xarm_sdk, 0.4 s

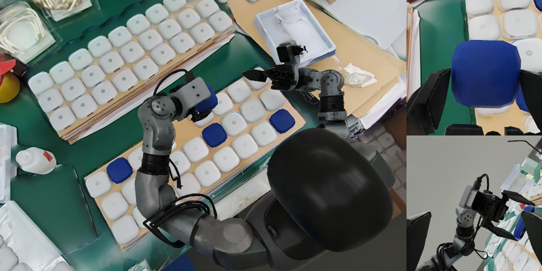R 306 -100 186, 37 84 40, 54 16 -83, 82. L 333 33 123, 10 -74 -66, -99 2 -16, 64. Camera 97 150 758, 23 -11 -97, -48 -88 -1
right.set_servo_cartesian([305.8, -99.7, 186.2, -64.1, -23.1, -34.7])
right.set_gripper_position(850)
left.set_servo_cartesian([333.4, 32.7, 122.9, -166.2, -46.9, -101.3])
left.set_gripper_position(669)

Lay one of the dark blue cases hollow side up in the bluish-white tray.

right.set_servo_cartesian([310.7, -96.6, 187.0, -64.2, -21.8, -34.9])
left.set_servo_cartesian([347.7, -13.6, 194.5, -98.8, -63.2, -163.0])
left.set_gripper_position(509)
